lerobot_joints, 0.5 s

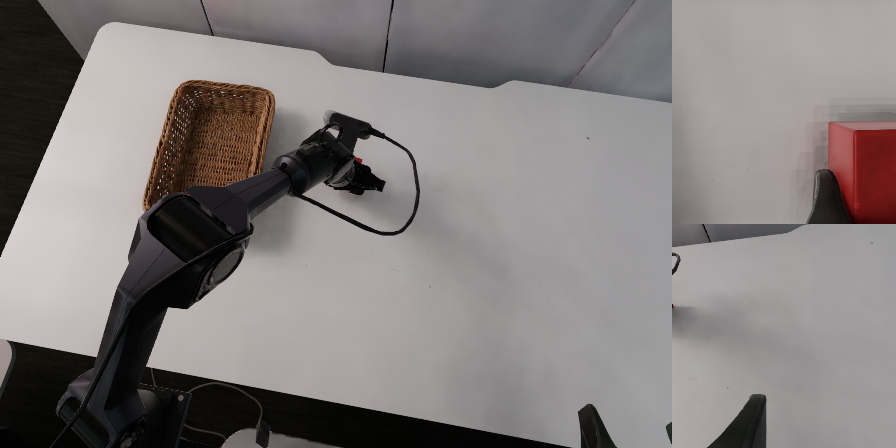R joints 10 -1 -31 -2 65 11, 105 -303 282, 85 11 -51, 3 -99 -16, 99. L joints -29 136 -96 11 35 -26, 466 77 20, 32 -6 -94, -19 -98 0, 49. Camera 86 25 833, 33 6 -94, 18 -98 0
{"right_j1.pos": 9.8, "right_j2.pos": -1.3, "right_j3.pos": -30.5, "right_j4.pos": -2.4, "right_j5.pos": 64.8, "right_j6.pos": 11.3, "right_grip.pos": 100, "left_j1.pos": -28.7, "left_j2.pos": 136.4, "left_j3.pos": -96.2, "left_j4.pos": 11.0, "left_j5.pos": 35.4, "left_j6.pos": -25.6, "left_grip.pos": 50}

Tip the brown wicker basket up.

{"right_j1.pos": 9.8, "right_j2.pos": -1.3, "right_j3.pos": -30.5, "right_j4.pos": -2.4, "right_j5.pos": 64.8, "right_j6.pos": 11.3, "right_grip.pos": 100, "left_j1.pos": -28.8, "left_j2.pos": 136.4, "left_j3.pos": -96.3, "left_j4.pos": 11.2, "left_j5.pos": 36.1, "left_j6.pos": -25.6, "left_grip.pos": 81}
